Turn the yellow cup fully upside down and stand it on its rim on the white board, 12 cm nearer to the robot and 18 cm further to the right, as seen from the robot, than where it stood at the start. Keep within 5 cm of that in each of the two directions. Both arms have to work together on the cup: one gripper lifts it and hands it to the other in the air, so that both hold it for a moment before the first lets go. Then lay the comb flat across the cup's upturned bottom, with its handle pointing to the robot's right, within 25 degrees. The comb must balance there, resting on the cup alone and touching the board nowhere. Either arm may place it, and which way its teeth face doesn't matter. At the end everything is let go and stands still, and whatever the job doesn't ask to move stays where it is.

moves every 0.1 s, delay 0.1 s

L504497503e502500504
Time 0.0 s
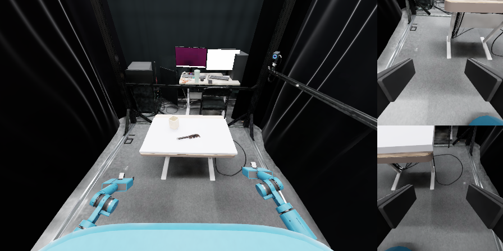C538 R601694383502568573600502496072e605652253 L392704371500569573600499501072e388654240 E500537

R503503499 L516492508498501498500e507501512
R504503499 L529481517497502498500e512500525
R503502499 L541469524497502498500e518498536
R503502499 L549459526497503498500e522495544
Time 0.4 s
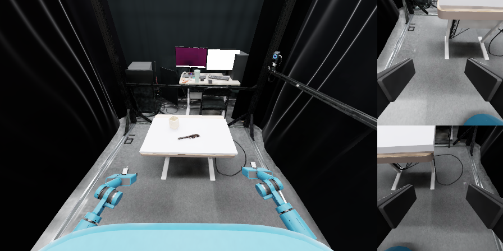C538 R601694383501568573600501497072e605652253 L400697377501571570600499499072e391654249 E500537

R502501500 L552449526497504498500e523491549
L552443523497505499500e524487551
L549441518497506500500e525484549
L544444512498506500500e523482544
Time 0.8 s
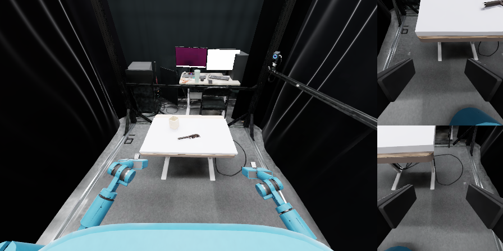C538 R601693383502568573600501497072e605652253 L419678386505574567600498495072e400651267 E500537

L537450507499505501500e520483537
L528462503499503501500e515485528
L517478501499502500500e510491516
L508493500e505497505
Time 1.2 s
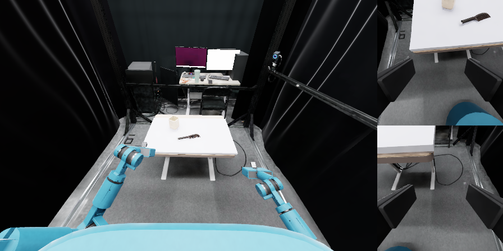C538 R601693383502568573600502497072e605652253 L433656389507576564599501488072e408643283 E500537

L504501499
L503504498
L503504498
L501502499
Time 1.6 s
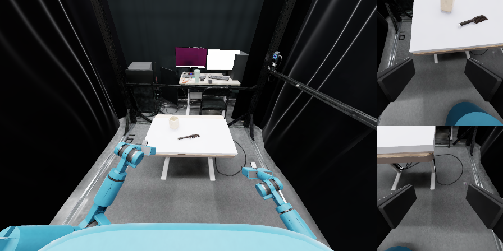C538 R601693383502568573600502497072e605652253 L435653390508576565599501487072e409642285 E500537

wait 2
R498500501e500500500
R494498503500501503500e501500503
R488496506501502507500e501499506
R483493510501502510500e501498509
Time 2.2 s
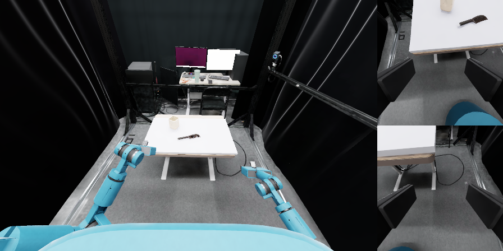C538 R599693384501568574600504496072e605651253 L435653389508576564599500487072e409642285 E500537

R478491513501502512500e502497513
R473487515501503514500e503496515
R468486516500504517500e503495518
R464483517499504519500e503494521
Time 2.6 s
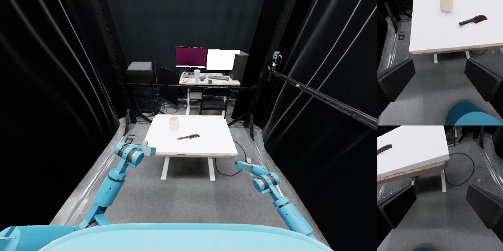C538 R588688390489566575596527490072e606650259 L435653389508576564599500487072e409642285 E500537

R462481517498504520500e504492522
R460479517497505522500e504491524
R458478516495505523500e504490525
R457476514494505524500e504489525
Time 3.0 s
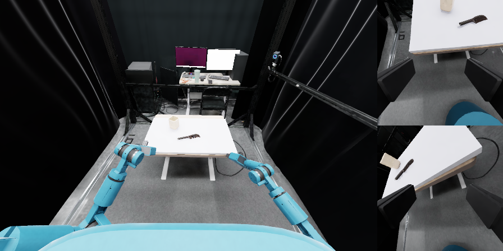C538 R570680397473562573580557481072e608646269 L435653389508576564599500487072e409642285 E500537

R457475512493505524500e504488525
R458475510491505524500e504486526
R458474508489505524500e504485527
R460474506487505523500e504483527
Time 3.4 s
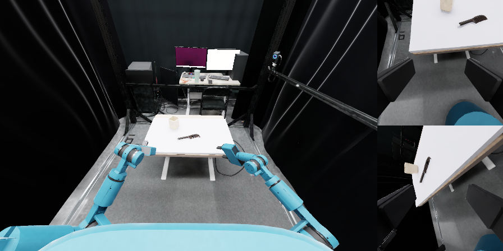C538 R553670401457558569555578469072e609641278 L435653389508576564599500487072e409642285 E500537

R462475505486505523500e504482526
R464475503485505522500e504482525
R467476501484506520500e504481524
R470477500483506519500e504481523
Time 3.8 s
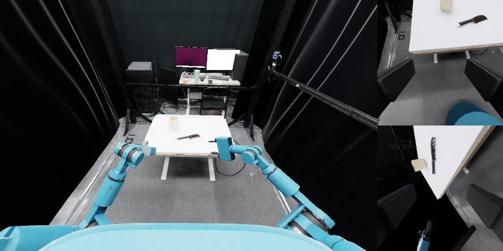C538 R533658403440554559517581444072e611633291 L435653389508576564599500487072e409642285 E500537

R472479499482505519500e504480522
R475479499482506517500e504480521
R479480498481506515500e503481519
R481482498482506514500e503481517
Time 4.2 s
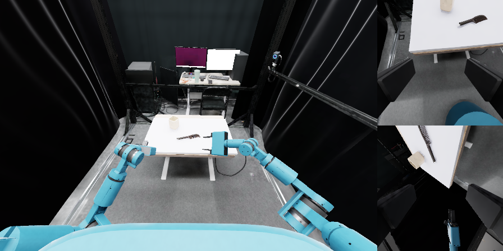C538 R521649402430551550489562422072e613624300 L435653389508576564599500487072e409642285 E500537

R483483498483506513500e503482515
R486485498484505512500e503483514
R488486499485505510500e502484513
R491488499486505508500e501485511
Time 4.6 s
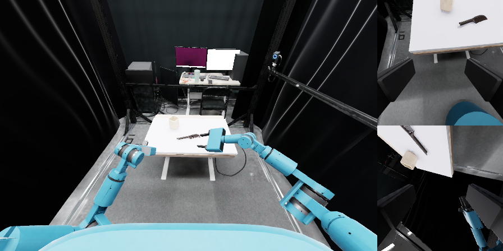C538 R515643401424549544473538411072e614618306 L435653389508576564599500487072e409642285 E500537

R492489499488504507500e502487509
R494491499490503506500e501489508
R496493500492503505500e501492506
R497495500494502503500e501494504
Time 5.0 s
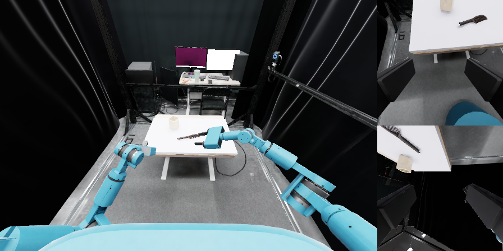C538 R511638400421548539463514408072e615612310 L435653389508576564599500487072e409642285 E500537

R498498500497501501500e500497502
Re500499501
hold
hold
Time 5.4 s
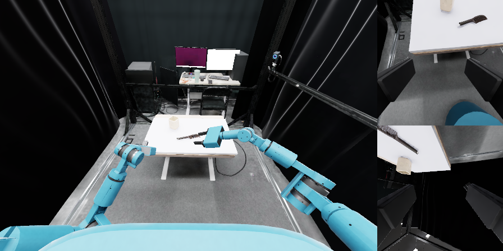C538 R510637400421548538462509408072e615610311 L435653389508576564599500487072e409642285 E500537

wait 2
B505499500
B510498500
B515498500
B518497500
B519496500
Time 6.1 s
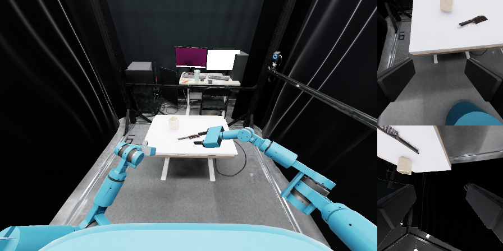C537 R516642401421548538462510408072e622615312 L441658390508576564599500487072e416648285 E500537

B519496500
B519496500
B519496500
B519496500
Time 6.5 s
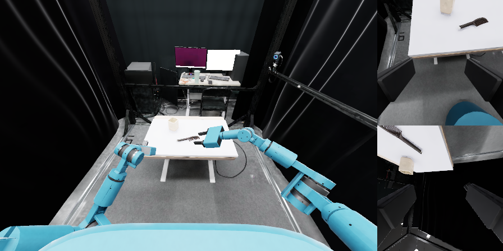C538 R513641398421548538462510408072e618615309 L438658387508576564599500487072e413647283 E500537

B519496500
B519496500
B519496500
B519496500
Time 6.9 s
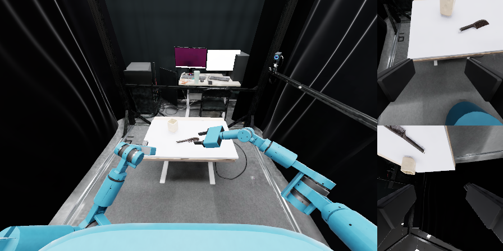C538 R512642401421548538461510408072e617615312 L437658390508576564599500487072e411647286 E500537

B519496500
B519496500
B519496500
B519496500
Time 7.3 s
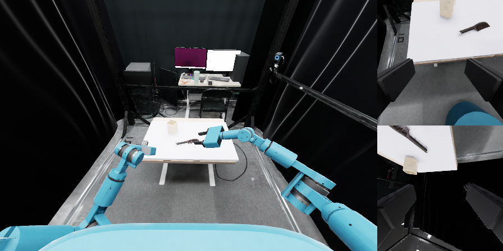C538 R513641400421548538462510408072e619615312 L438658389508576564599500488072e413647284 E500537

B519496500
B519496500
B518496500
B518496500
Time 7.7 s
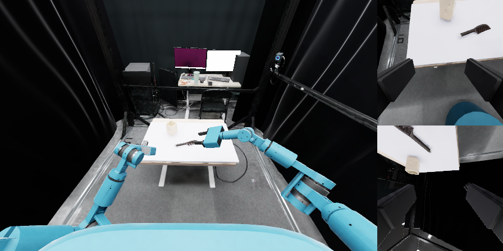C538 R512639402420548537463510407072e619612315 L437656390507576564599500489072e414645285 E500537

B518496500
B519496500
B519496500
B519496500
